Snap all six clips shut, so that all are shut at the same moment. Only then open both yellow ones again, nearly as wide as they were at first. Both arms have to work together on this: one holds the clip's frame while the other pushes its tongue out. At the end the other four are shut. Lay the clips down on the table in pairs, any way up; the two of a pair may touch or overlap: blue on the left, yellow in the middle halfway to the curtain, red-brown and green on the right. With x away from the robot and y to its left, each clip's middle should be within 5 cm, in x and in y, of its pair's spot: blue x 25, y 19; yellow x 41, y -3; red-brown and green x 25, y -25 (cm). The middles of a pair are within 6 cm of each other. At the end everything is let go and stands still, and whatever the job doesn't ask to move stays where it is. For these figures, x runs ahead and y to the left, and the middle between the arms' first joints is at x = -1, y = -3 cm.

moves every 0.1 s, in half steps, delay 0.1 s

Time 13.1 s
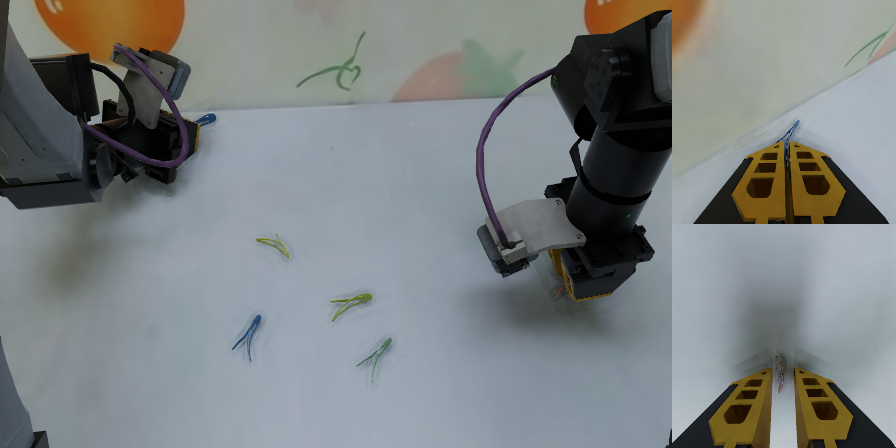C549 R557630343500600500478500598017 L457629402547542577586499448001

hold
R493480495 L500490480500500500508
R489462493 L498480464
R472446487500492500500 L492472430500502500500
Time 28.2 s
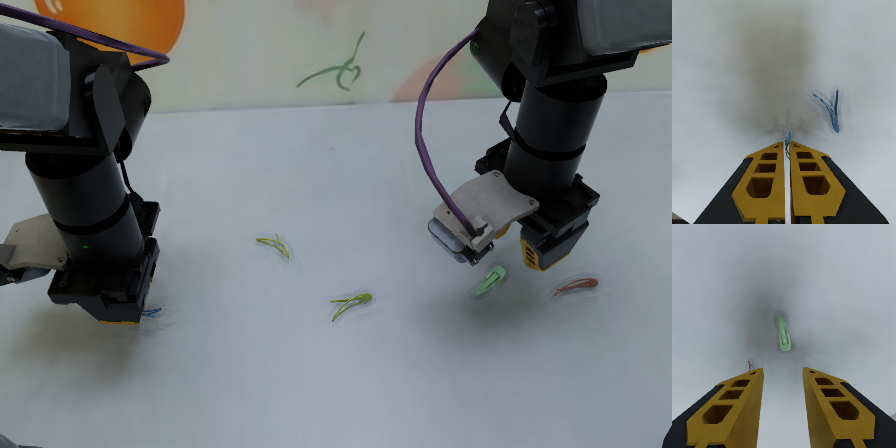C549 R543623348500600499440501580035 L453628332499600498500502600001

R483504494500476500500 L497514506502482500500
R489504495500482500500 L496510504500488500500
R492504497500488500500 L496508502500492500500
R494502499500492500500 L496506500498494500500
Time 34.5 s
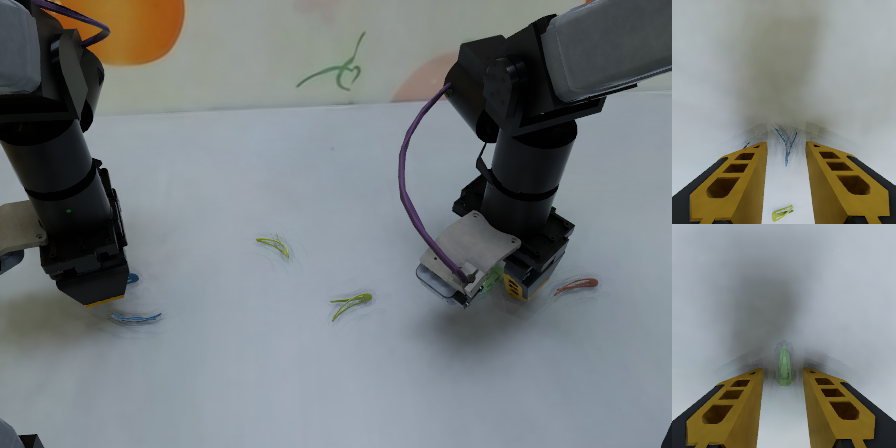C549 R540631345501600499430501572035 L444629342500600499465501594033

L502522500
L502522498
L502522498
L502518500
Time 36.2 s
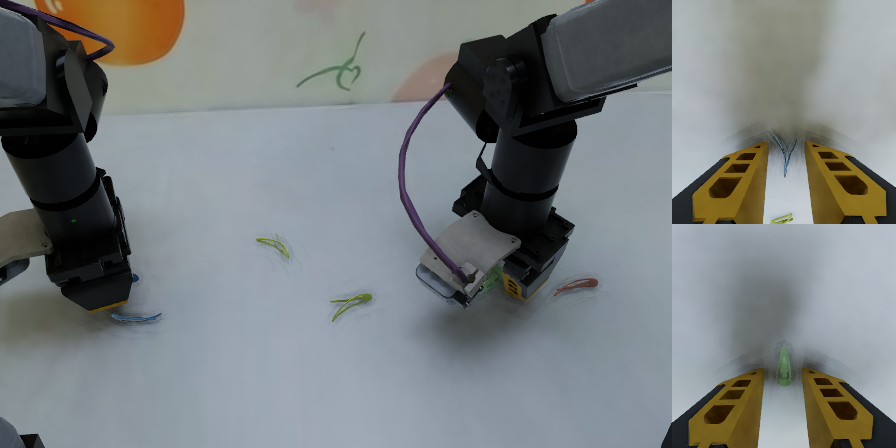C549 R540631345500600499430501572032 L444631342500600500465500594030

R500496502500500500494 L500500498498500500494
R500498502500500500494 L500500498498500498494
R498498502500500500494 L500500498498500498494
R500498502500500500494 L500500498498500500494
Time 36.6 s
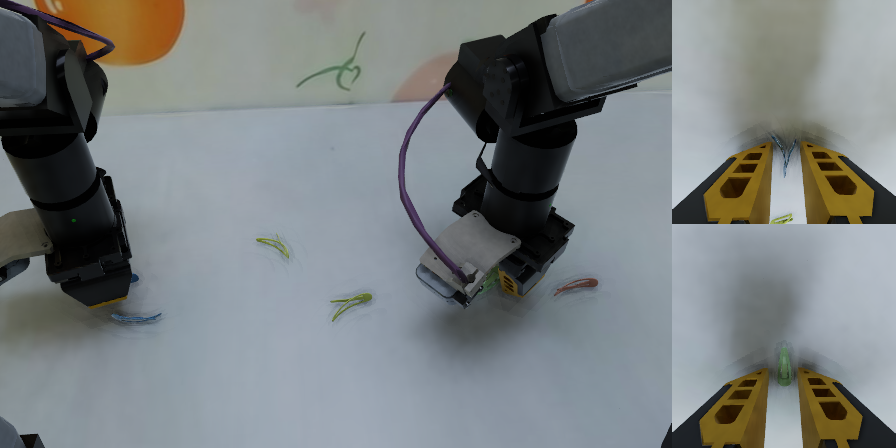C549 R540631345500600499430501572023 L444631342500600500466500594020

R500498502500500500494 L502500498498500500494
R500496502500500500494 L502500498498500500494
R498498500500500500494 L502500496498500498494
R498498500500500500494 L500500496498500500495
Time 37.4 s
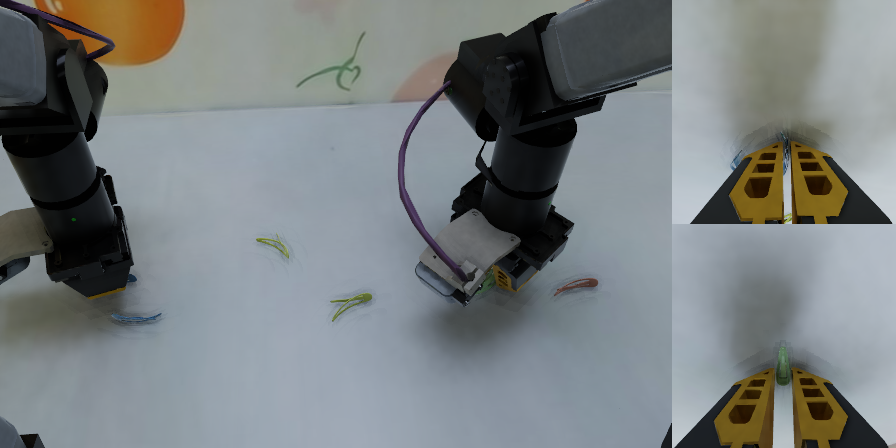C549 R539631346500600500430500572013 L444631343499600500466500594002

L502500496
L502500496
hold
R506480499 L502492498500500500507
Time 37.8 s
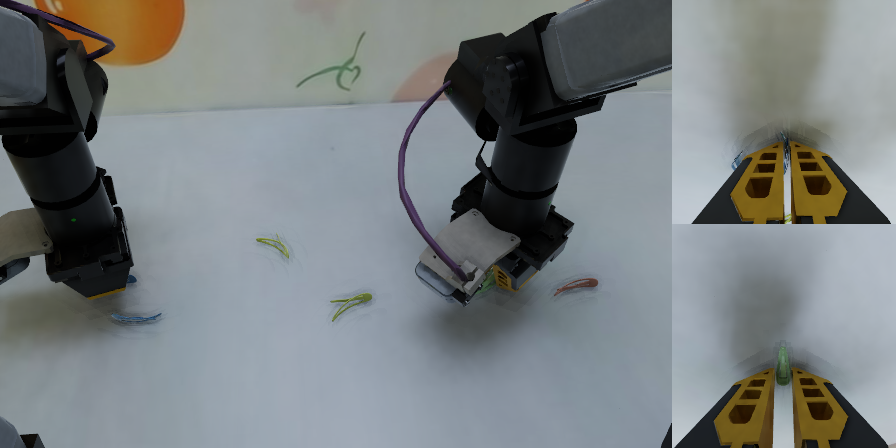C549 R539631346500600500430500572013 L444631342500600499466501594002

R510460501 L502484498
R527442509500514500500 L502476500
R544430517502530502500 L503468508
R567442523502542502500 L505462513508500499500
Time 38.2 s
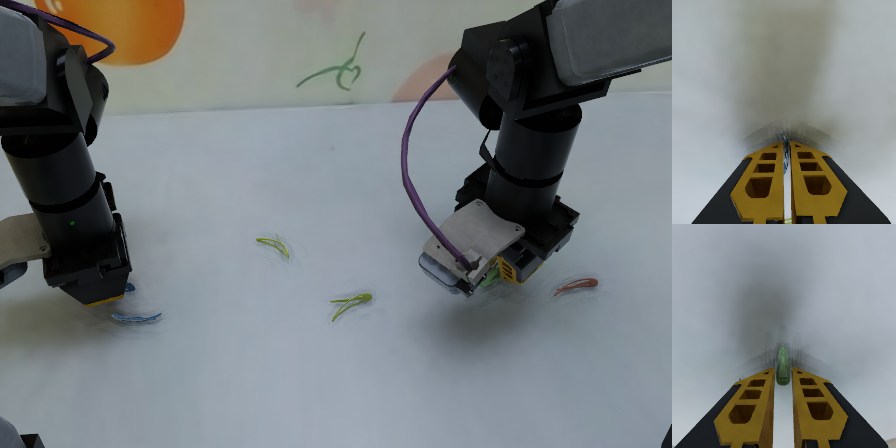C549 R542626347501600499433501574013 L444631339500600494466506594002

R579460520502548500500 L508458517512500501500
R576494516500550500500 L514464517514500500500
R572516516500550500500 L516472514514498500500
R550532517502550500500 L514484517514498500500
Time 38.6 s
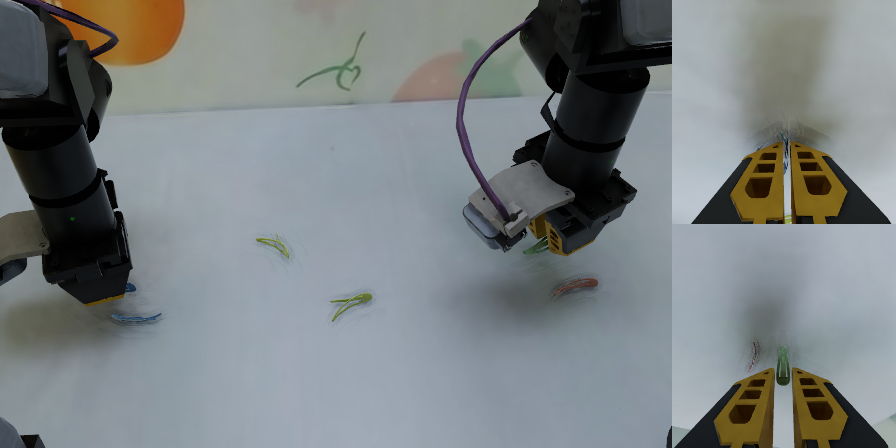C549 R555623350500600499454501589013 L446629339500600493468507594002

R532546515502550500500 L510494515514496500500
R513546513504542500500 L505502513514494500500
R509542509504534500500 L506508515514494500500
R507530511506524501500 L505506524516494500500
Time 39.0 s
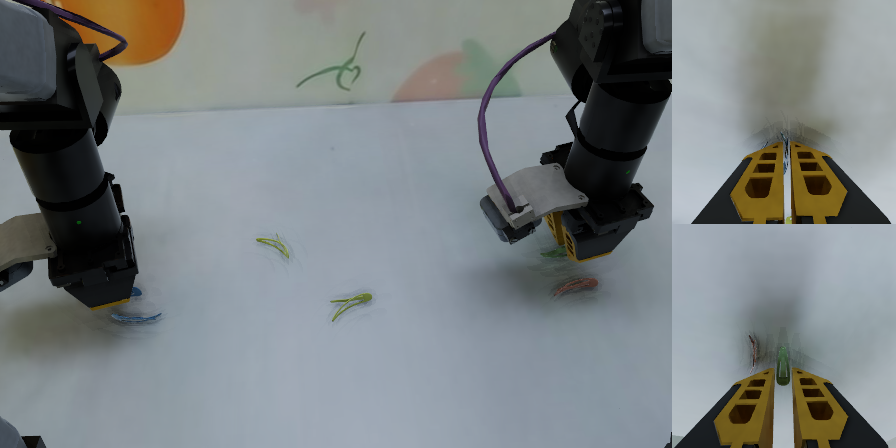C549 R558628351501600497471503596013 L447630337500600491468509594002

R505524510506516501500 L503502530518494500500
R505518508506510501500 L501500530518494500500
R503516506504508500500 L501500528516494500500
R503514506504508500500 L501500528516494500500
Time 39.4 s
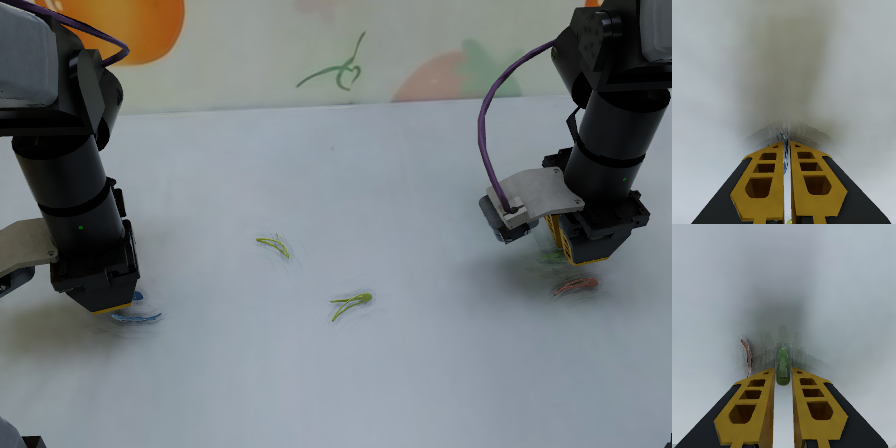C549 R559629352500600498475502597013 L447631337500600492468508594002

R505514506504506500500 L501498526516494500500
R502512504 L501498526516494500500
R502508504 L501498524514496500500
R502504504 L502494522512498501500
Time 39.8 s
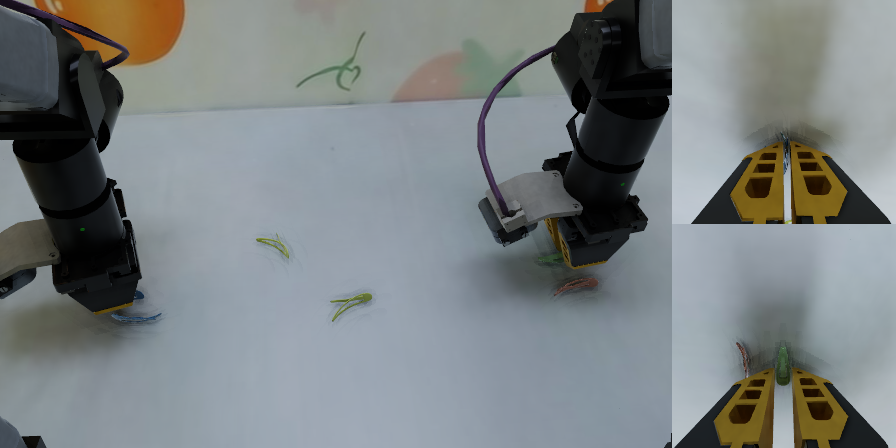C549 R559630352500600499477501597013 L447631338500600494467506594002

L502494520512498501500
L502494516510500501500
L501494510506500499500
L501494506
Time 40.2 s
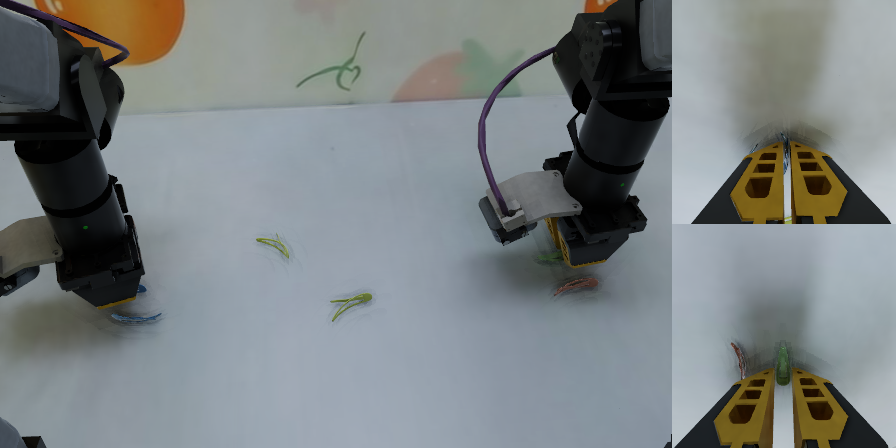C549 R559631352500600500478500598013 L447631340500600498466502594002

L500494502
L500494500
L500496500
hold
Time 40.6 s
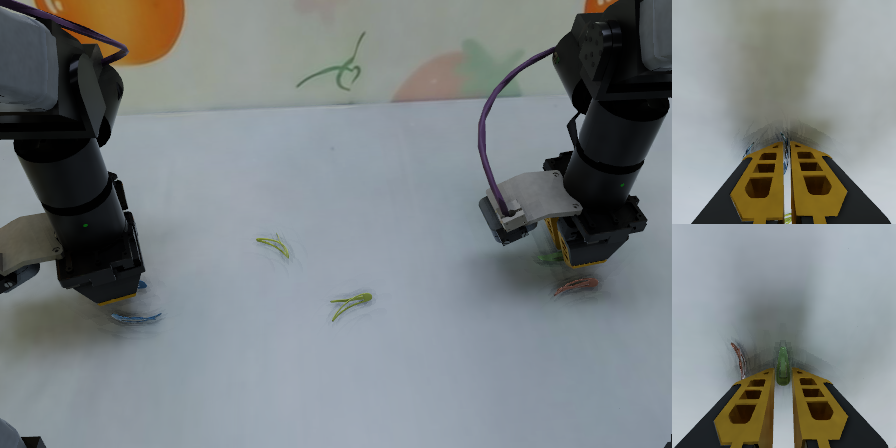C549 R559631352500600500478500598013 L447631340500600499466501594002

hold
hold
R500500498498500500514 L500500498498500500516
R500500498498500500512 L500500498498500500516
R500498498498500500507 L500500498498500500509
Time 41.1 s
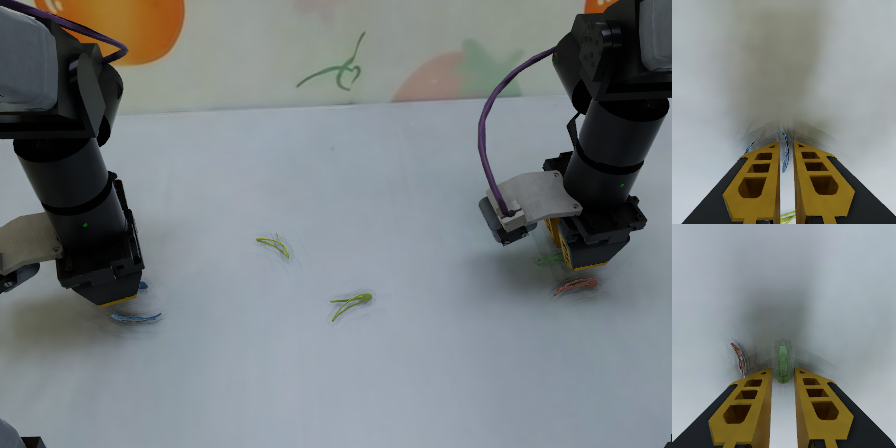C549 R559631352500600500478500598025 L447631341500600499466501594017

hold
hold
hold
R494478497 L500478498
R487460495 L500458500
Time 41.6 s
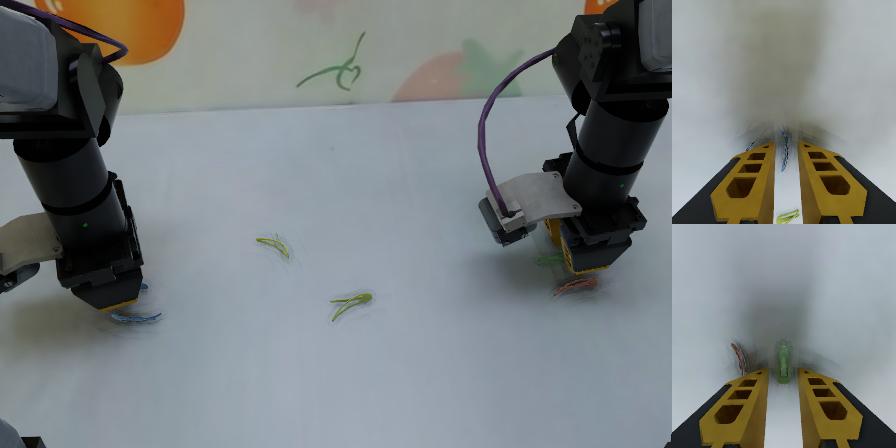C549 R559631352500600499478501598025 L447631340500600499466501594017

R457438491 L502436502500512486500
R426420490504498502500 L504422502503524470500
R385418480506496501512 L508420501503534453518
R364426469506498501512 L510422499502542445518
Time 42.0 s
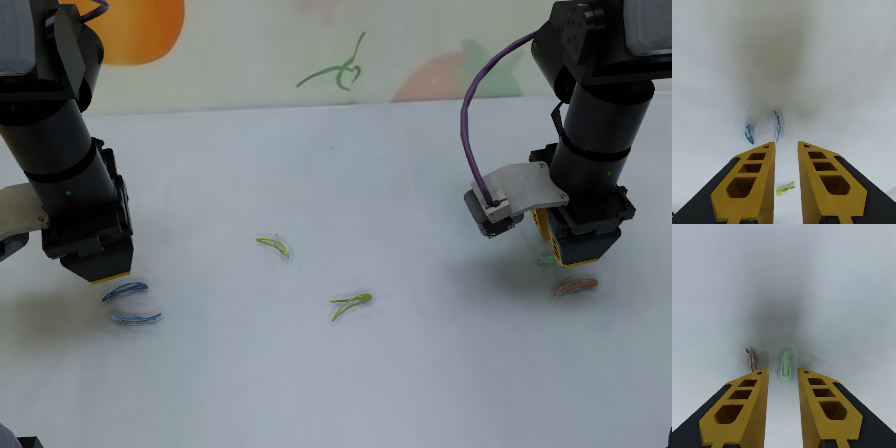C549 R552625351501600498476502597028 L447621343507600502470500595021

R355446461502502500506 L523428508505548439509
R355460460502506500500 L532434515507552437500
R355474463502510502500 L537456528511556434500
R353492464500512500500 L538472536513556432500
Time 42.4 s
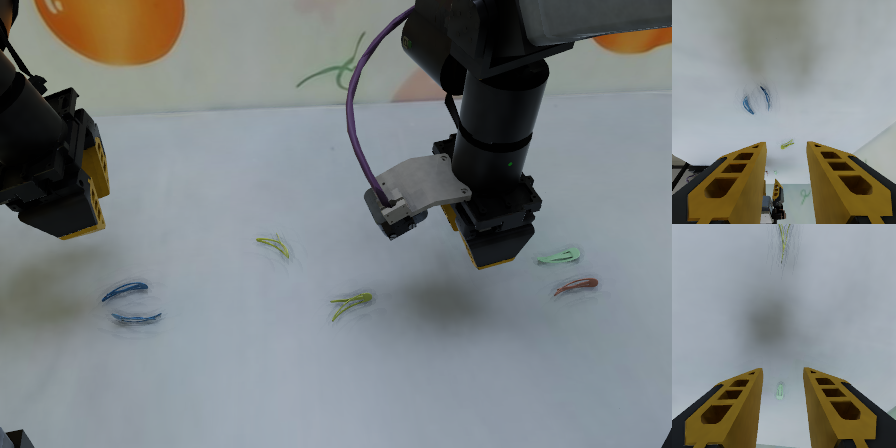C549 R528618345500600500469500595036 L446609349533594505488499599035

R372514466498512500500 L535492546521556431500
R386524472500510500500 L532502553529556432500
R422526484502508502500 L527510545530548442500
R443524498504506504500 L522510538529540453500
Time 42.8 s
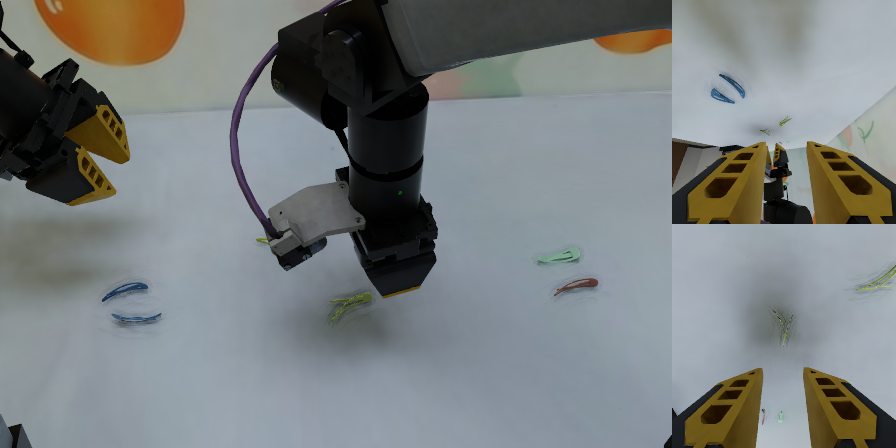C549 R508622338504600497469504595036 L449609359562579502515487598035

R461512508507506507500 L518502518520526466500
R467502514507504509500 L513498507512514477500
R469496513507502509500 L510498497504506483500
R471494511507500507500 L508500495499504488500
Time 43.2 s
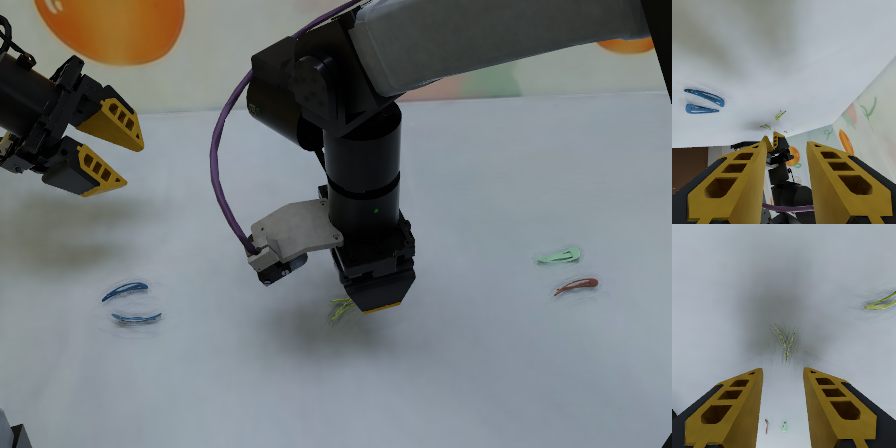C549 R507624338504600496472505596036 L451609362569572502523476594035

R473494511507500507500 L506502495497502490500
R473494511507500507500 L504504498497500490500
R477496509507500507500 L504506498497500492500
R485498506505500506500 L502506498497500494500
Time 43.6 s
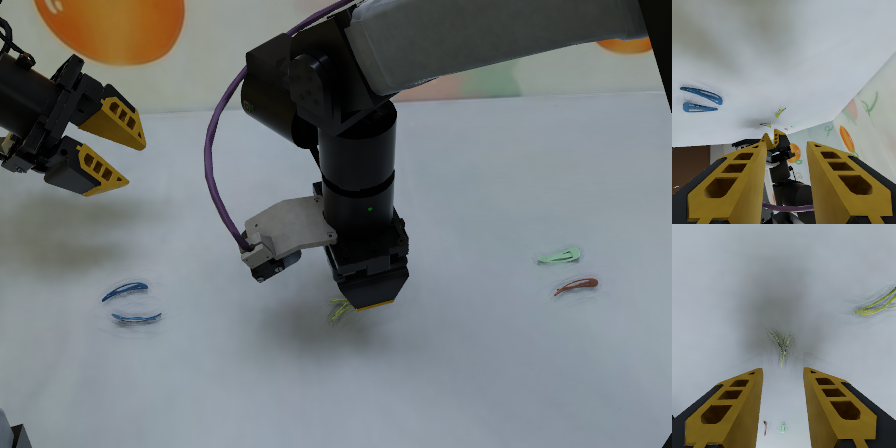C549 R505624339502600498472502596036 L451609362572570501523475594035

R490500505
R496498502
hold
hold
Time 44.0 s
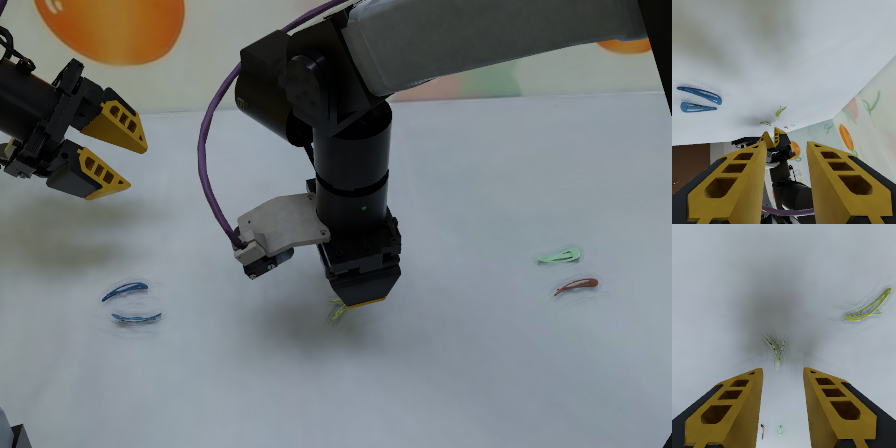C549 R503624339501600500472501596036 L452609362573569500523475594035

hold
R495506490500494500500
R490514483500488500500
R492518481500488500500
R502520480498492498500
R512526483498494496500
R515528486496496496500
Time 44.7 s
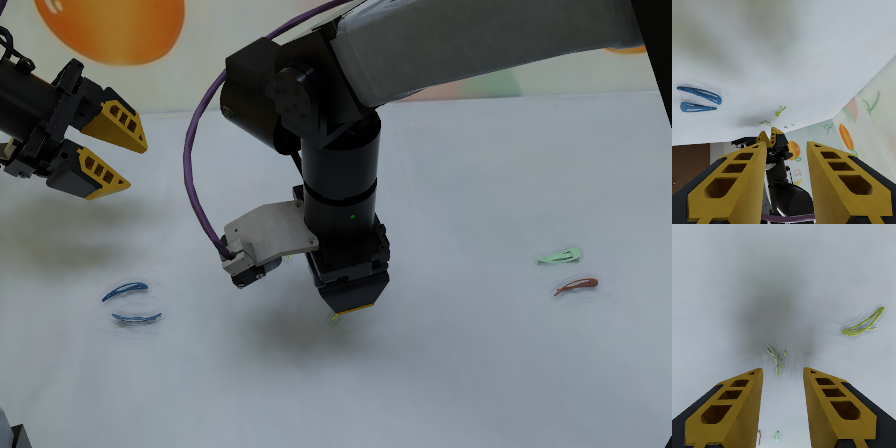C549 R501625338499600501469499595036 L452609362573569500523475594035

R513528489496496496500
R511528489496496496500
R513530491496496496500
R513530493496496496500
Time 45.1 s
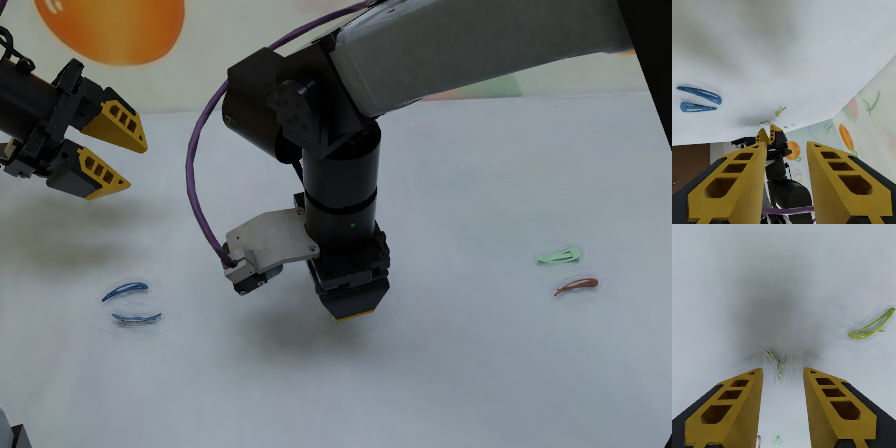C549 R501627338499600501469499595036 L452609362573569500523475594035

R511528493496496496495
R511526495496496496495
R513522493496496496494
R515516492496496496494
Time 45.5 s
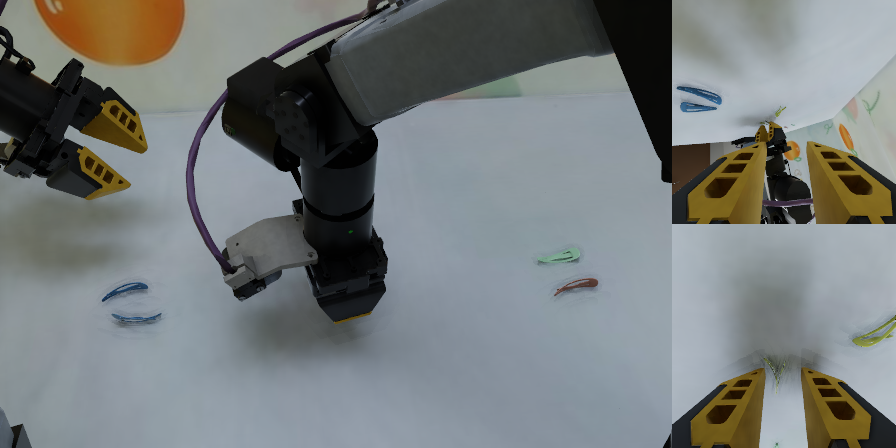C549 R500629338499600501469499595030 L452609362573569500523475594035

R515514490496496496494
R517514490496496496494
R517514490496496496494
R517514490496496496494
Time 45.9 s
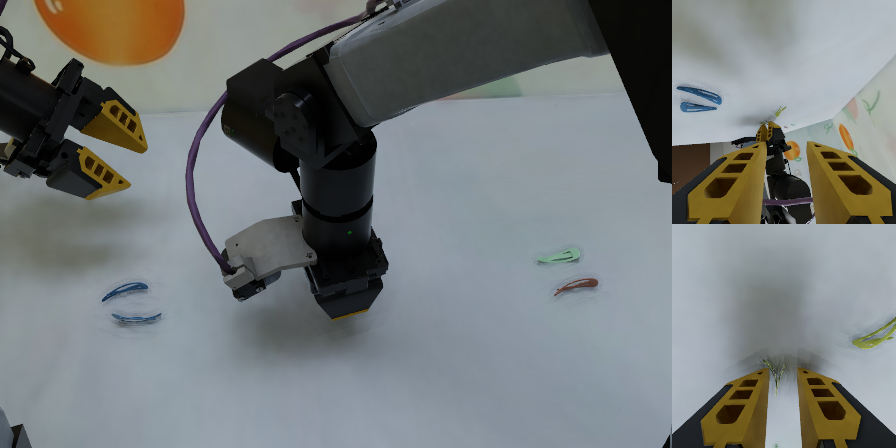C549 R500629338499600501468499595021 L452609362573569500523475594035

R515512490498496496494
R513512491498498496494
R515512492498498496494
R515512492497500494495
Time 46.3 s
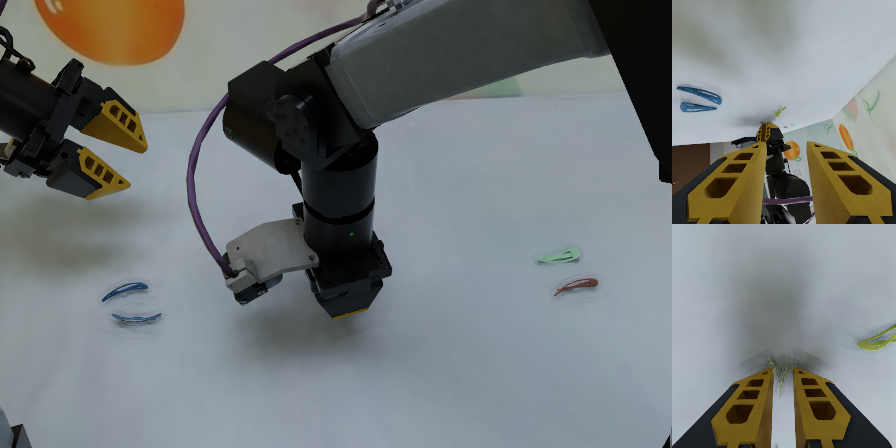C549 R500629337499600500467500594013 L452609362573569500523475594035

R515512492497500494495
R513512495500500496495
R514512496500500496495
R514512496500500496495
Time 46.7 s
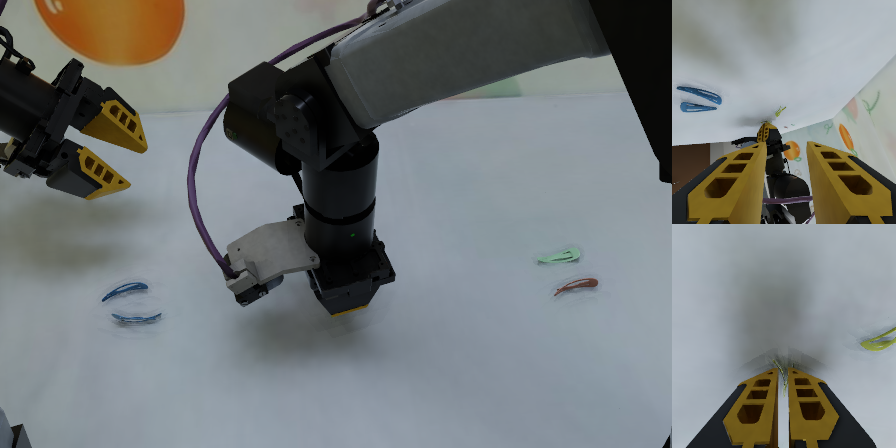C549 R501629337499600499467501594004 L452609362573569500523475594035

R514512496
R514512496
R514512496
R513512495
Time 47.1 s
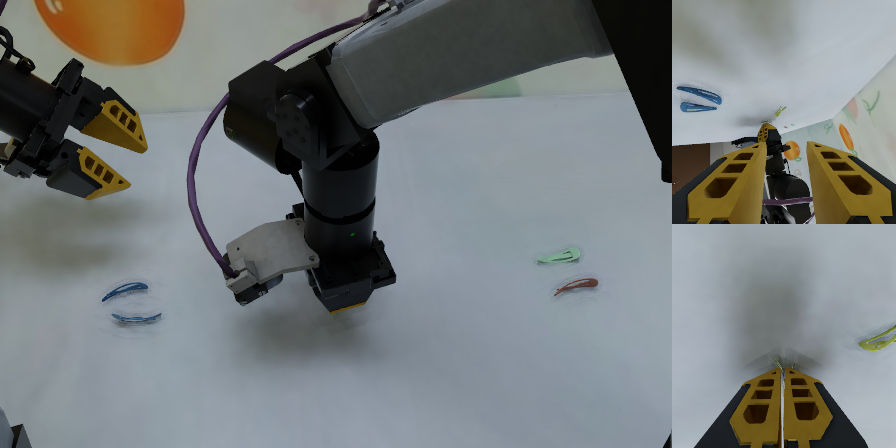C549 R500629337499600499467500594000 L452609362573569500523475594035

R513508495485508494507
R515502494473516495500
R513496495459524492500
R515490490449532492500
R518484484442534488500
R521476474438534487500
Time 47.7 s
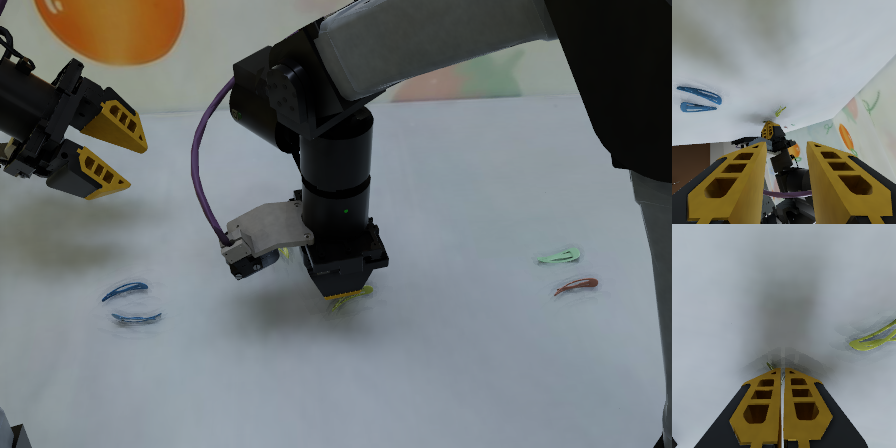C549 R500630340499599486476513596000 L452609362573569500523475594035

R521478470436534485500
R523484467434534483500
R522490463438528485500
R522492461446524486500
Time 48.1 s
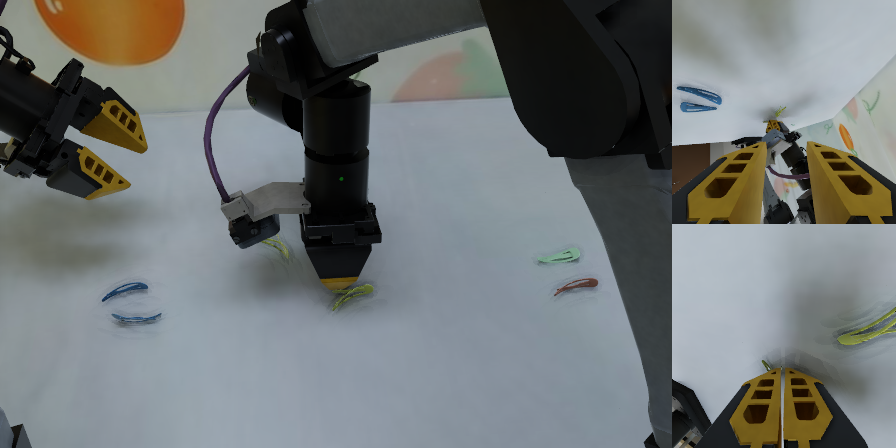C549 R500630342499593463490536593000 L452609362573569500523475594035

R520484460460516488500
R518484462471512489500
R516484466477508490518
R513486472481506492518
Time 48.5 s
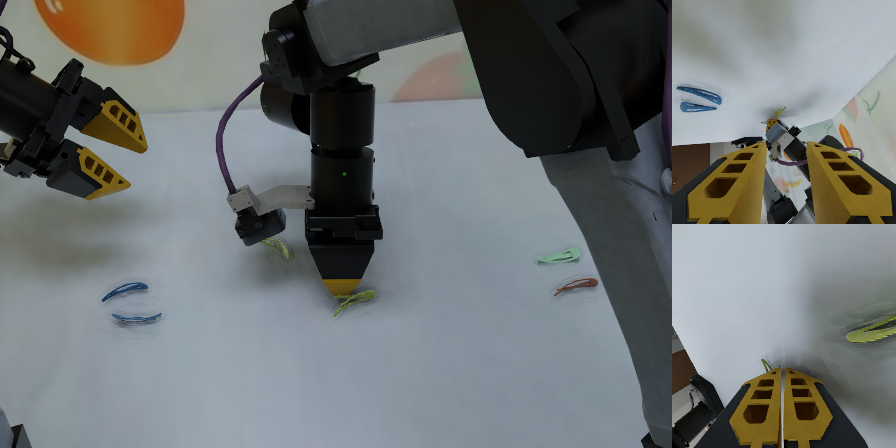C549 R501631340498588452496548588003 L452609362573569500523475594035

R514488478483506492511
R513494487489504491500
R513494489489504491500
R511494489491504493500
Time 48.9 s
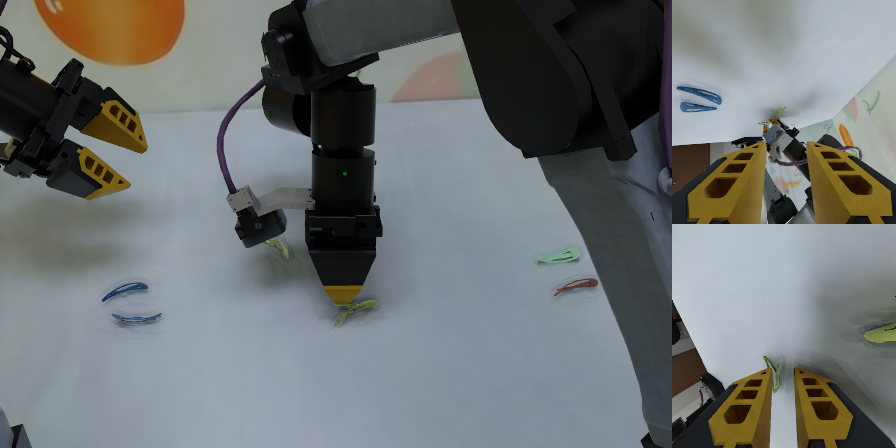C549 R502630338499585447499553585017 L452609362573569500523475594035

R504482504494502497500
R498468520
R488462534511514493500
R484460536523526485500
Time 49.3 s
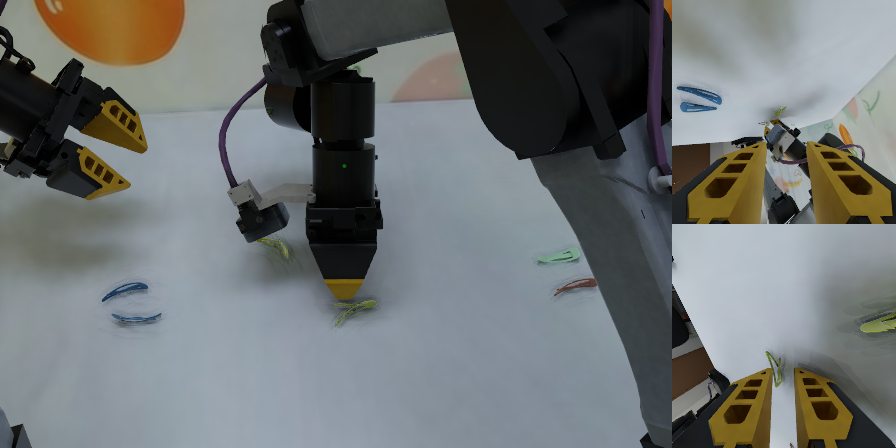C549 R501628340499584446501554584017 L452609362573569500523475594035

R479464532530538477519
R474462541539544474520
R461458549550550476511
R450456554556552482500
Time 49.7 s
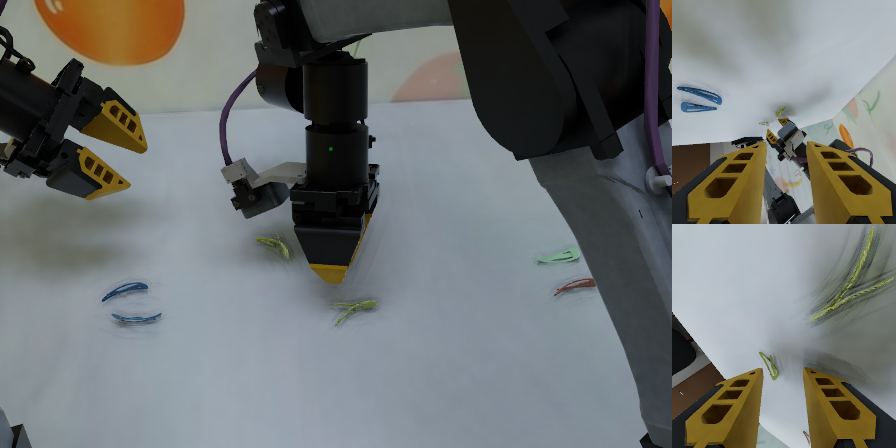C549 R500626344503588453528544585037 L452610362573569500523475594035

R440454563563556487500
R435456569565558491500
R434462574568562497500
R432468574568562499500
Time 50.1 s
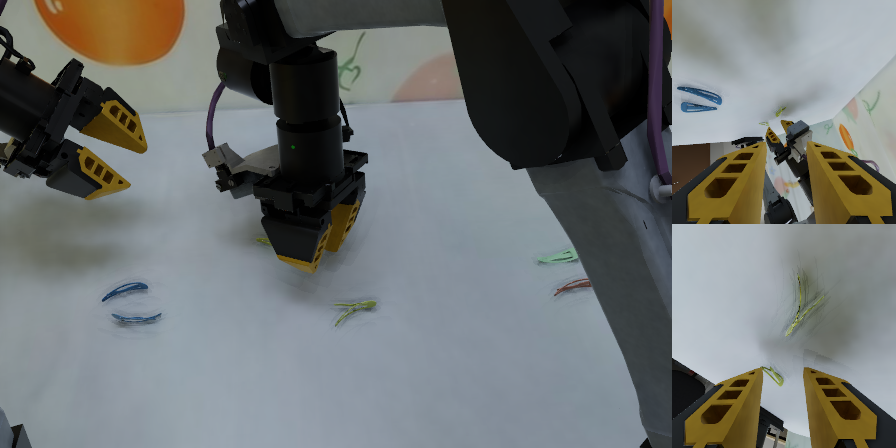C549 R495625347506595468551525582037 L452610362573569500523475594035

R437476569561552505500
R442484563553542508500
R455480551543528511500
R466476542533516510500
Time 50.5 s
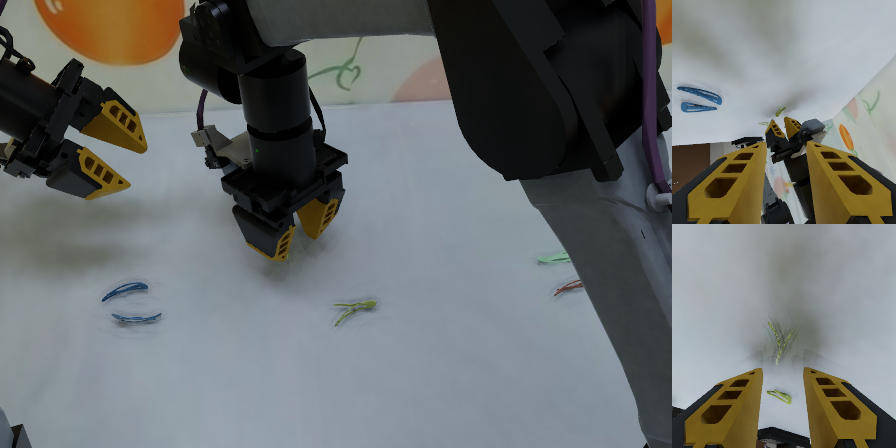C549 R489627353505599487572506569037 L452610362573569500523475594035

R473474533527506511500
R473470529525502511500
R473470527523500512500
R475470525523498512500
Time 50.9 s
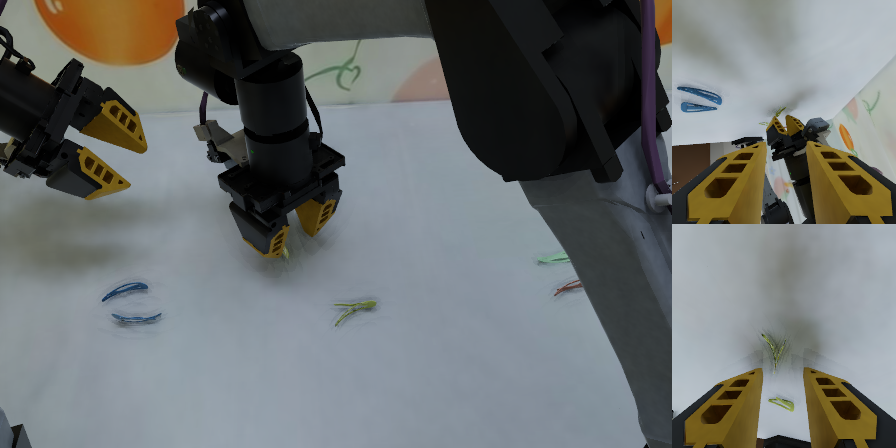C549 R489628354505599490575503566037 L452610362573569500523475594035

R476470523519498510500
R480474518515498508500
R486484516511498507500
R491494509504500504500
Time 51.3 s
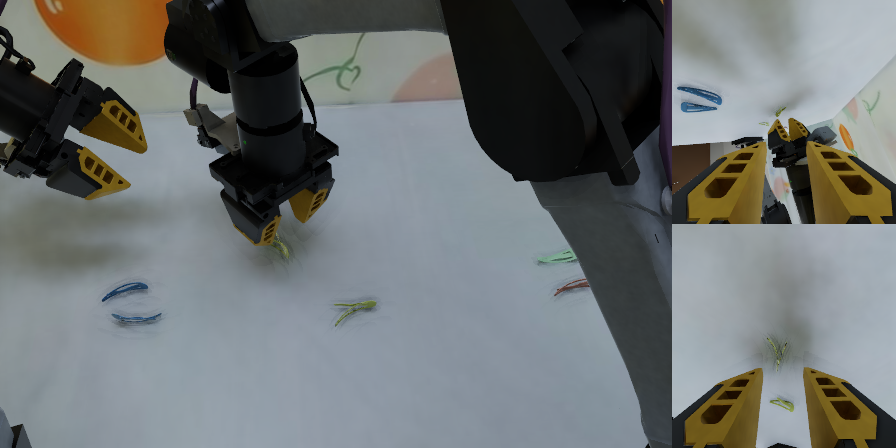C549 R486624356501600498574501567037 L452610362573569500523475594035

R496498504
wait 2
R494510499
R491522495500502500500
R491526495
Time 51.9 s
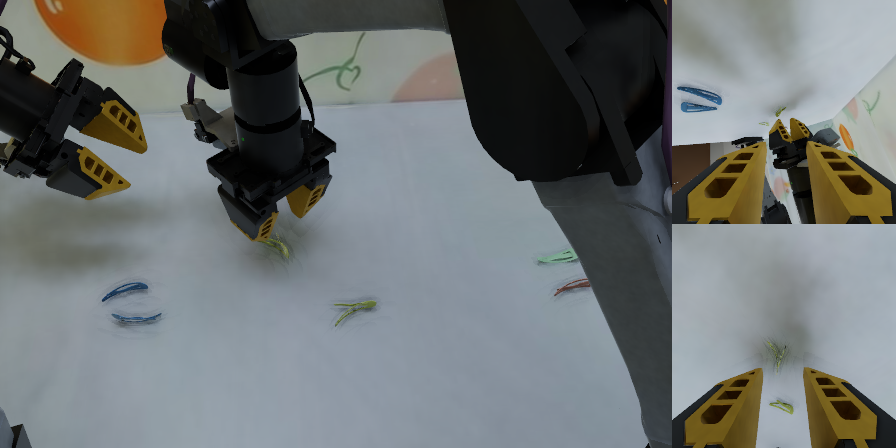C549 R485624357501600499574500567037 L452610362573569500523475594035

R495530494
R501534492
R505538493
R507540493496502496500
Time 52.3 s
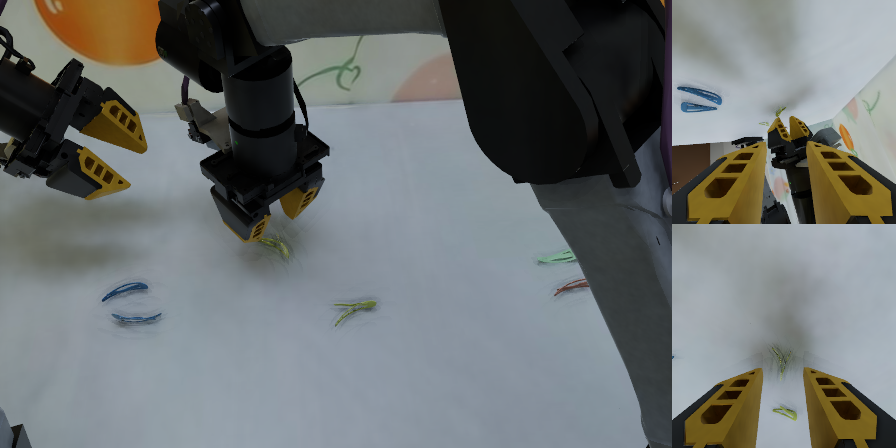C549 R484625357498600501574501567037 L452610362573569500523475594035

R507542491495502494500
R507542491495500494495
R507540491495500494495
R509538491493500495494
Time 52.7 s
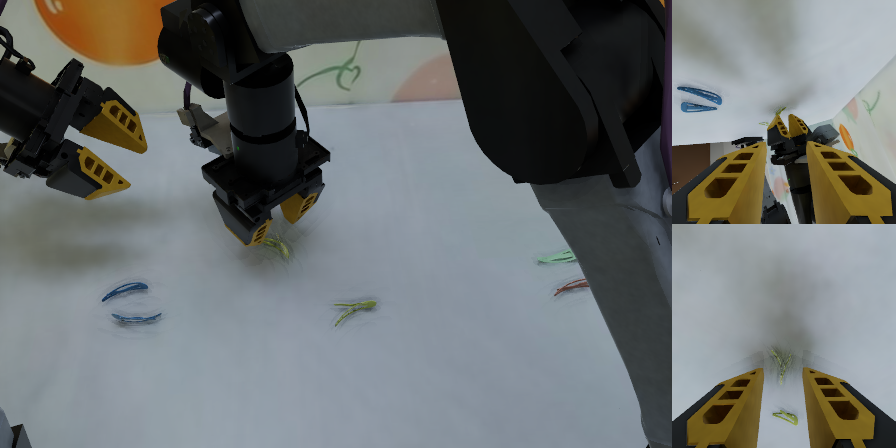C549 R484626357498600501575501566034 L452610362573569500523475594035

R509536491493500495494
R509534489493500493494
R509534489493500493494
R511534489493500493494
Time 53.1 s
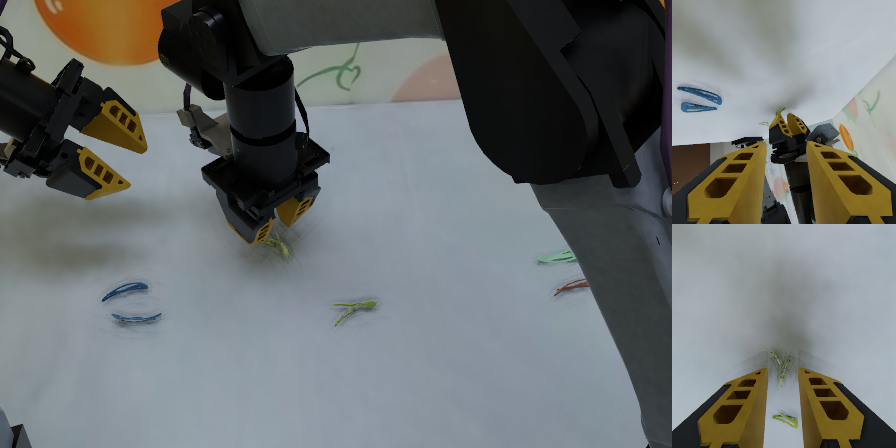C549 R483627357498600501575501566024 L452610362573569500523475594035

R509534489493500493494
R509530491493500495494
R505524493495500494494
R504510496498500498494
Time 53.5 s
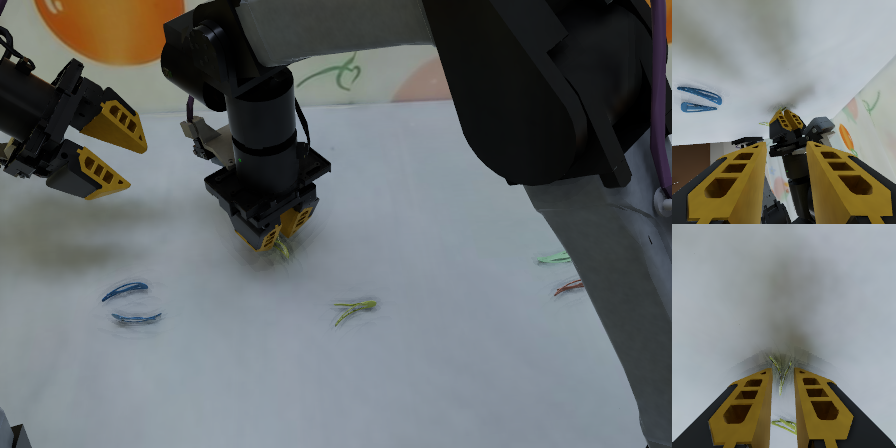C549 R485631356501600499575500566015 L452610362573569500523475594035

R500500500500500500495
R498498500500500500495
R498498500500500500495
R498498500500500500495
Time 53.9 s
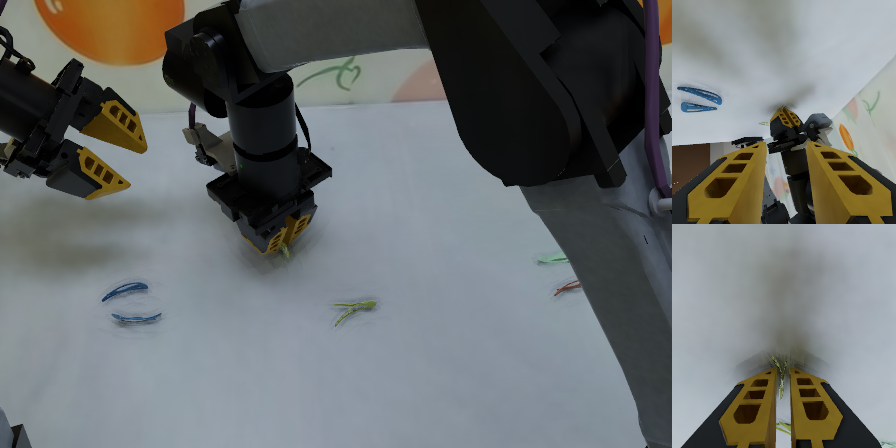C549 R485631356501600499575500566007 L452610362573569500523475594035

R498498500500500500495
hold
hold
hold
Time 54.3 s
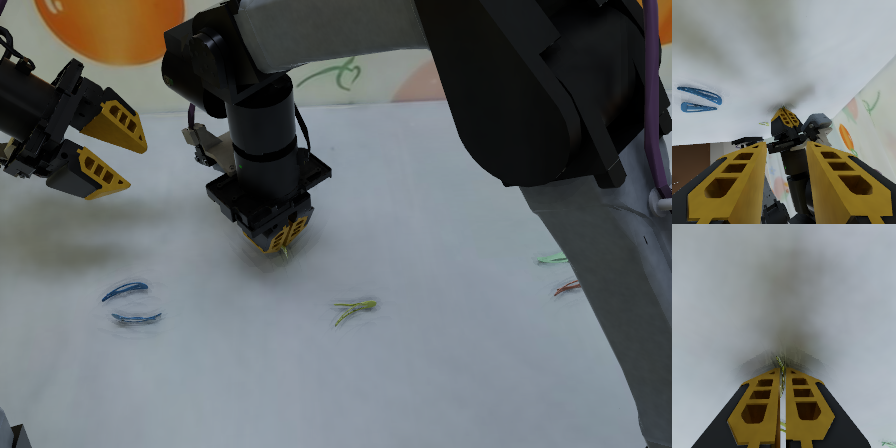C549 R484631356501600499575500566002 L452610362573569500523475594035

R500498500500500500507
R498492500489500511500
R498484498481500524500
R498478498466500538500
R498472498457500549500
R500472498452498558500
R497474490450496562500
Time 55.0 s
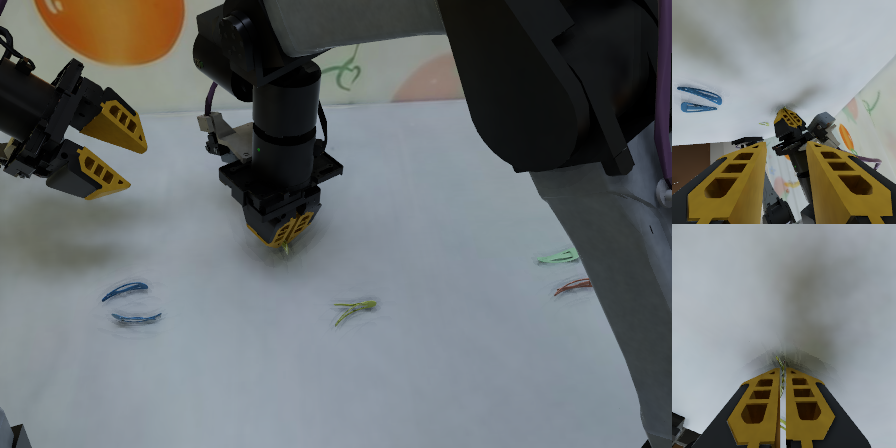C549 R485630358483597484575523562002 L452610362573569500523475594035

R492486481455492553500
R491498475461492545500
R489498473471492531500
R491490477480494522500
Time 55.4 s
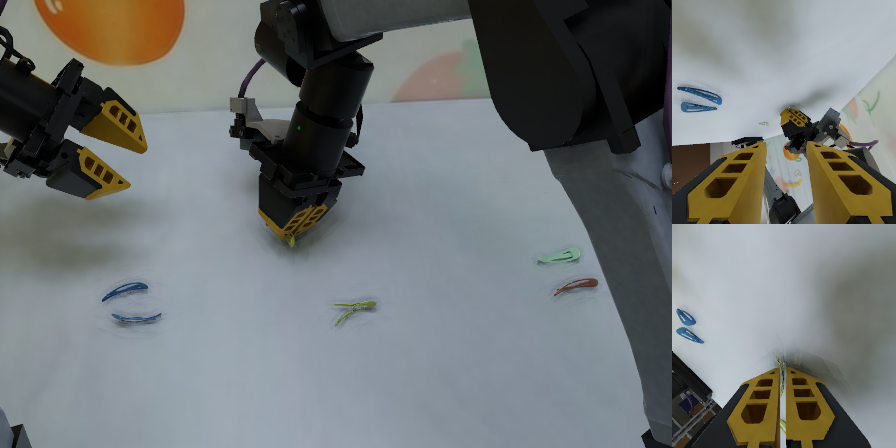C549 R485630358466589470568545557002 L452610362573569500523475594035

R496486482488496515516
R500488486489496511516
R503490488491498509510
R505494491493498507500
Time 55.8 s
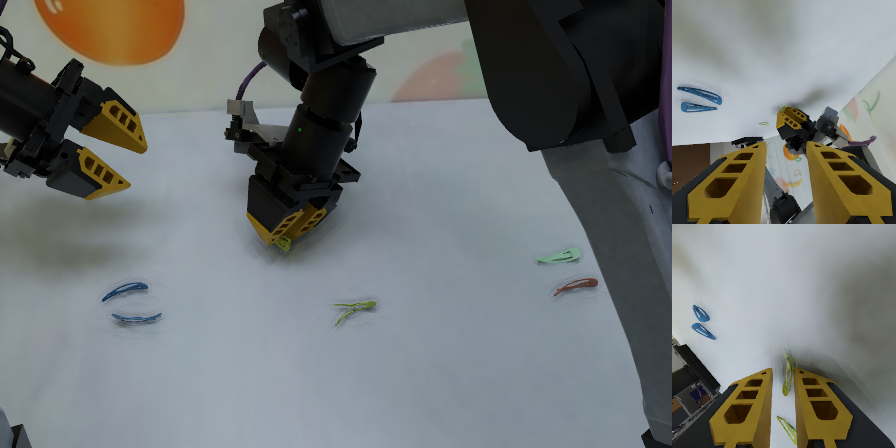C549 R484630356462586466565551557017 L452610362573569500523475594035

R507494491492498505500
R507494491492498505500
R510488495492500503500
R512482499
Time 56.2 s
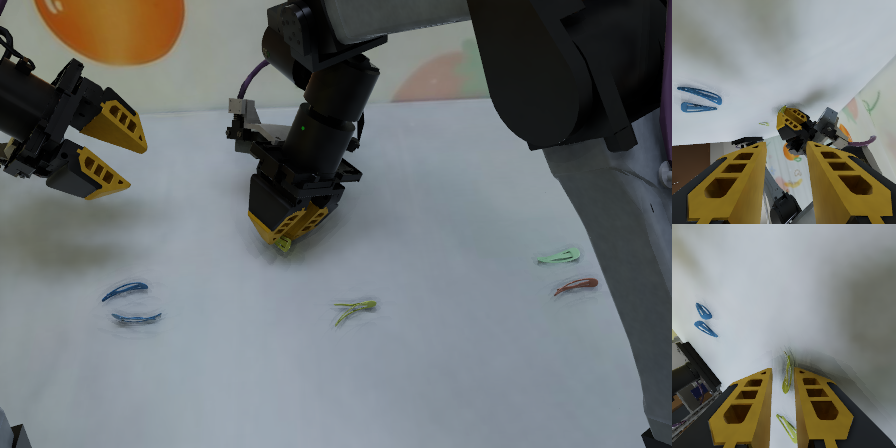C549 R484629356460585464563553556017 L452610362573569500523475594035

R512476503514508502500
R511470509533516504500
R507458511559524508518
R497448528584530511518
